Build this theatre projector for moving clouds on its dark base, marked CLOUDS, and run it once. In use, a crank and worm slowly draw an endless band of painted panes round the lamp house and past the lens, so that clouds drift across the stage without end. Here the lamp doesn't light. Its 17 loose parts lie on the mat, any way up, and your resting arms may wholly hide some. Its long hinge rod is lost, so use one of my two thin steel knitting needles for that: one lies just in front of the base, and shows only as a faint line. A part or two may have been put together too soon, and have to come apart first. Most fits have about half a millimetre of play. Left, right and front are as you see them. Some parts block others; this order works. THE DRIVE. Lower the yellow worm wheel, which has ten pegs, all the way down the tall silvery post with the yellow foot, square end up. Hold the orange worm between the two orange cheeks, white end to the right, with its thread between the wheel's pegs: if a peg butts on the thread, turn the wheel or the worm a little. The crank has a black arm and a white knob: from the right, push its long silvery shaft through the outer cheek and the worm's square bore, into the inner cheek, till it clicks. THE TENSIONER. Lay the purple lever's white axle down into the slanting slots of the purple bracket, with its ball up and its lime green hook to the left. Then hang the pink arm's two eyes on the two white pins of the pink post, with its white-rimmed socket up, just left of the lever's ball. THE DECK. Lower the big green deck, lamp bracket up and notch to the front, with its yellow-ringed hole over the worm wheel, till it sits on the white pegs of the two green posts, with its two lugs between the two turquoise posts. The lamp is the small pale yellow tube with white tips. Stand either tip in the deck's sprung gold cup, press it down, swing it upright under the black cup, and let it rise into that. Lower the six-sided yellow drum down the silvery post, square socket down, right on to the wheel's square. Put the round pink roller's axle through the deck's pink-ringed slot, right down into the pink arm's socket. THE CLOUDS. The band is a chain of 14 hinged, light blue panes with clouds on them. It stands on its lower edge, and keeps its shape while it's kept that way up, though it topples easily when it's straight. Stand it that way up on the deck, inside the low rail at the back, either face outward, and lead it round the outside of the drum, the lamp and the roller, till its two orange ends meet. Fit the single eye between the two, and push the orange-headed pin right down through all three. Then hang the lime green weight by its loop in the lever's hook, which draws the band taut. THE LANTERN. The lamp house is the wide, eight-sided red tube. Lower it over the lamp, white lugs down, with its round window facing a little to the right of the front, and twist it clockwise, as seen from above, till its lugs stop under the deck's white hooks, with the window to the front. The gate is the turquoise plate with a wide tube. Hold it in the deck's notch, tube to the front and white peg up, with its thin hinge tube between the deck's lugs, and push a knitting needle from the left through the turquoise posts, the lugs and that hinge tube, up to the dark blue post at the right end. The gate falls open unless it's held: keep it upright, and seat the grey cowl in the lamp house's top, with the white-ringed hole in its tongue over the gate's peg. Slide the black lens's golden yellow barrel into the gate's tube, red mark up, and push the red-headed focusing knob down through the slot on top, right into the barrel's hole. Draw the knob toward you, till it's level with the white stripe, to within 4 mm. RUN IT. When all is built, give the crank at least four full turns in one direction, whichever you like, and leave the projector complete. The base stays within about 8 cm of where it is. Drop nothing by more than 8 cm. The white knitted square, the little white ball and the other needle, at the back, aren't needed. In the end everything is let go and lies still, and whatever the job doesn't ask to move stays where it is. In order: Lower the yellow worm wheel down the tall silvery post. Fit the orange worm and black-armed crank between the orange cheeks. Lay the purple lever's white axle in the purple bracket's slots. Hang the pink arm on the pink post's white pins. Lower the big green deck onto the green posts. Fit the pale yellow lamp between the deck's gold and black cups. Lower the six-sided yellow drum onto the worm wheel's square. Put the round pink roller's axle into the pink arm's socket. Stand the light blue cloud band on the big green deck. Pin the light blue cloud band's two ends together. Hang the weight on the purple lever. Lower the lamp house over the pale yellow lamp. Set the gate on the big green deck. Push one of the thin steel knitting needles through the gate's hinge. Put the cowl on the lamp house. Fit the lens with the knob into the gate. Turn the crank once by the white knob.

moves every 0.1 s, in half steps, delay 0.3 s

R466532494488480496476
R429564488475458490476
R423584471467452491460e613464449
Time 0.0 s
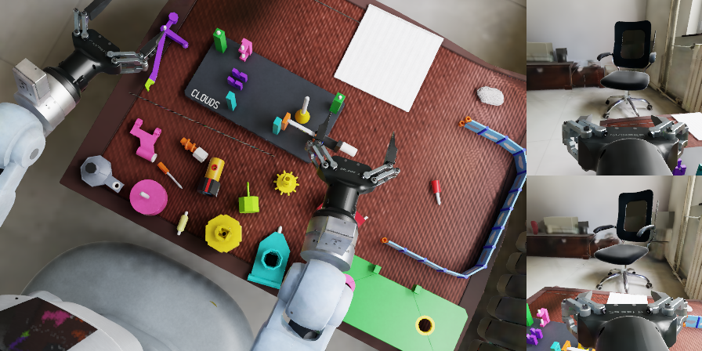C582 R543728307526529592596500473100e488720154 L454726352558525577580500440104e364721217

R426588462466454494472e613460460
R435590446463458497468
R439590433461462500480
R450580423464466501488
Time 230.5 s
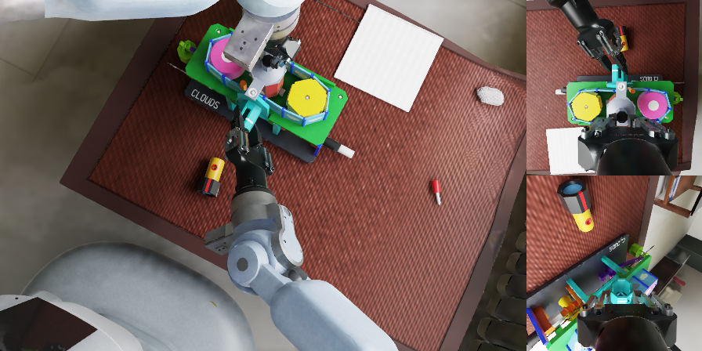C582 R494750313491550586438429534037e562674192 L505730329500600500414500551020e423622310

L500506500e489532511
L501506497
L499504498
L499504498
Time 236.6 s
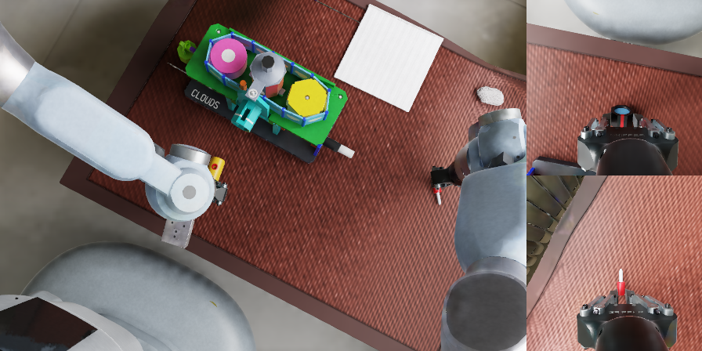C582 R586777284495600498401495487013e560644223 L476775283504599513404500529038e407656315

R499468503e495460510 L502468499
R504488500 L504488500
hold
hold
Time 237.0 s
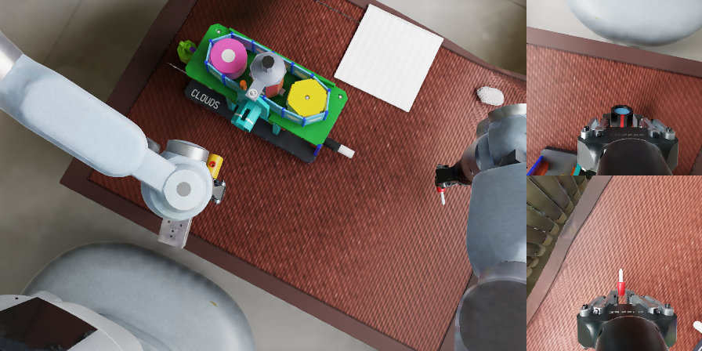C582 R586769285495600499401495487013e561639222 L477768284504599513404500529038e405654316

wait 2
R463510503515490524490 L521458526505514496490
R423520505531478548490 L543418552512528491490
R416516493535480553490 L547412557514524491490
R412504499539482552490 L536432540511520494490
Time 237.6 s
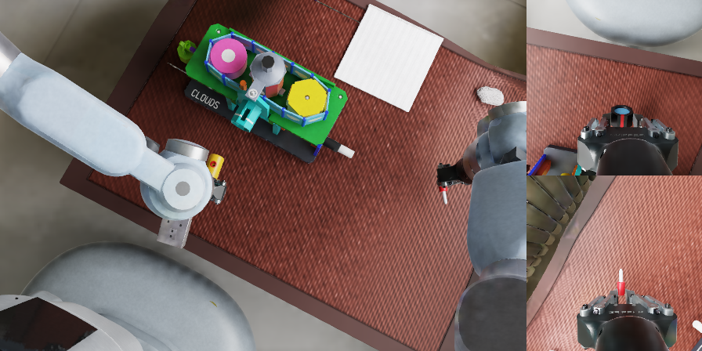C582 R580770286482598507403484479013e562640220 L479763287506599515407501536038e404649316

R408484507544484550490 L519466521506510498490
R408474505545488547490 L507486508
R409458508548492544490
R410446510552494542490
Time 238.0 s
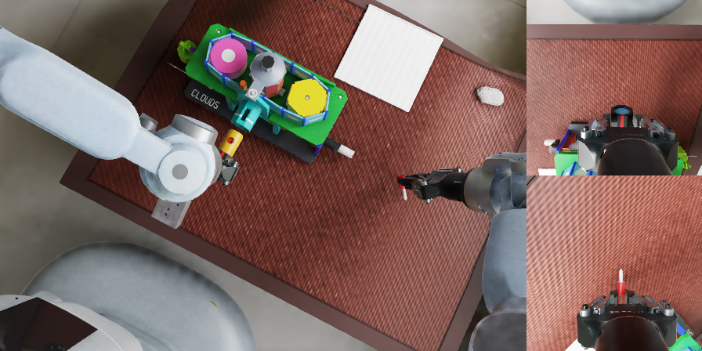C582 R562770287449582527417461460013e564647212 L486751294512597520412502547038e404642317

R409432513557498538490
R411428512559500531490
R408418511564502523490
R404414512566506516490
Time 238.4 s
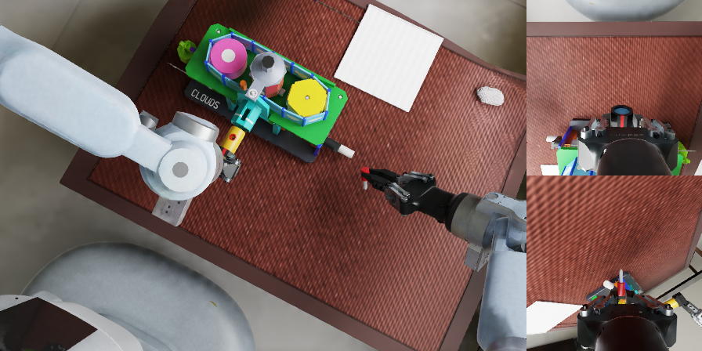C582 R542756290426542553433461437013e566656200 L485751294512597520412501547038e404641317

R398418508562506505490
R391420507561506496490e473588371
R419434507544506498490e461598380
R445448506535508496490e456588401
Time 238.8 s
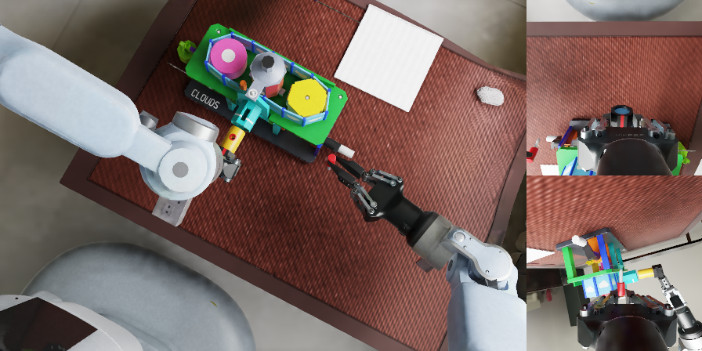C582 R523741292426510566433489426013e565665185 L485751294512597520411501546038e404641317

R478466504520508497490e471550440
R496484501507504502490
R503496501
hold
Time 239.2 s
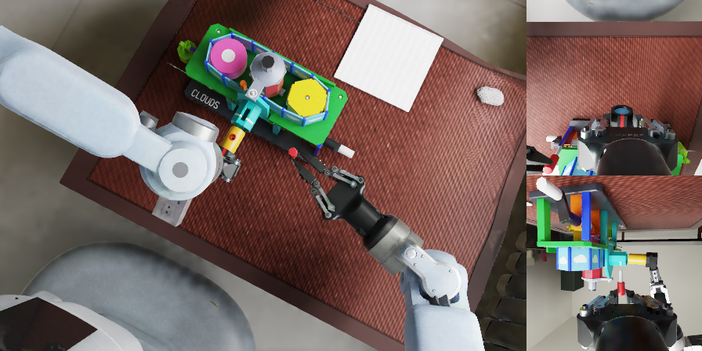C582 R513733293428499569431504428013e561675172 L485751294512597520411501546038e404641317

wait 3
L500502500501502497490
L500502500505502496490
L500502506
L502504510
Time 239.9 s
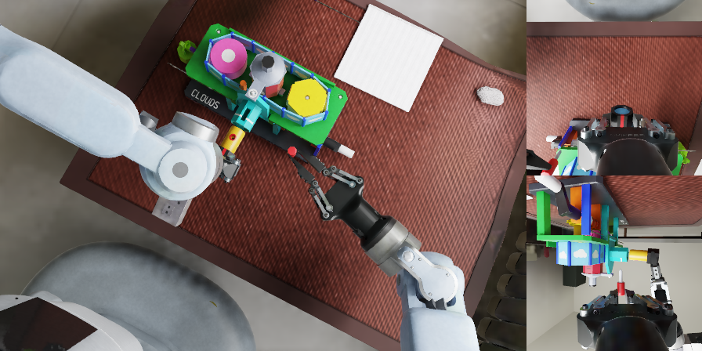C582 R514733293428499569431504428013e560676171 L486751294513597521412502547038e404641317

L505502513
L506502515
L508502514
L507502512
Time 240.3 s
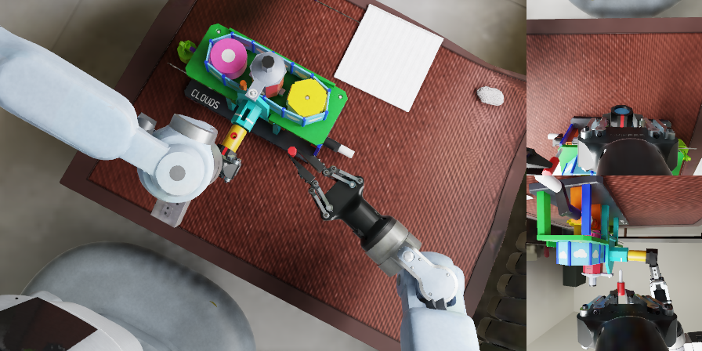C582 R514733293428499569431504428013e560676171 L486751295514597522412502547038e404641317

L503500507
hold
hold
hold
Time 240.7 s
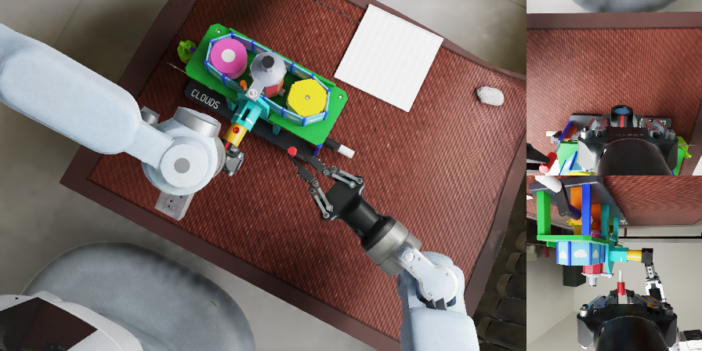C582 R514733293428499569431504428013e560676171 L487751297513597522412502547038e404641317

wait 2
L506502511
L511502519
L511500524
L511500519
L509500514
L508500510e498512501
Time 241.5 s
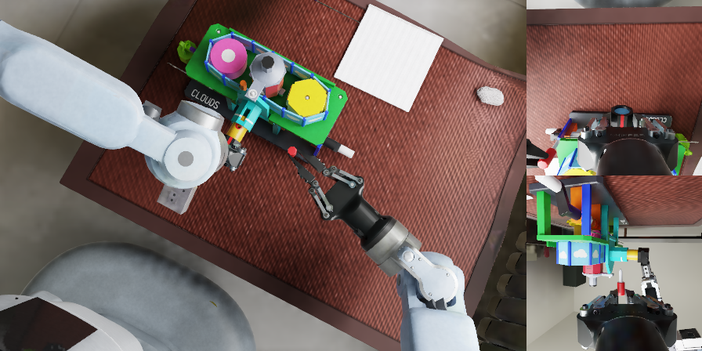C582 R514733293428499569431504428013e560676171 L489752301514597522412502547038e404641317

L508500510e497514499
L509500512
L506500511
L505500507
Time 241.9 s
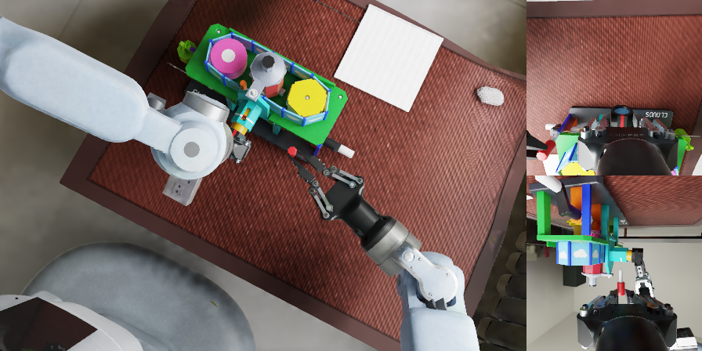C582 R514733293428499569431504428013e560676171 L490752303514597522412502548038e404642317

L504500505
L503500503
hold
hold
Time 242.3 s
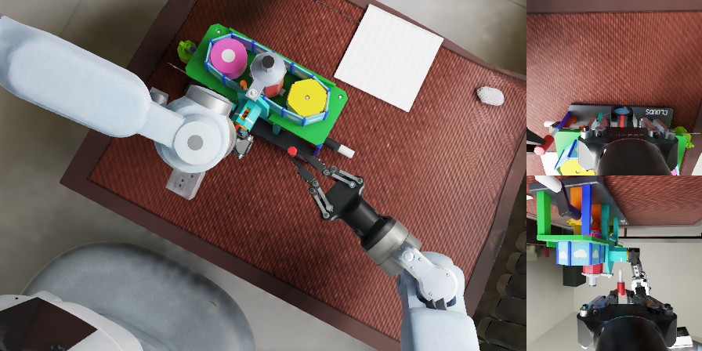C582 R514733293428499569431504428013e560677171 L491751305514597522412502547038e404642317

hold
R462500536 L502500499500498500516
R425500573 L502502499500498500516
R398490587 L496472495500500500514
R403492583e466562545 L490446491500500500505
R440494550e469552520 L460442517495502487500
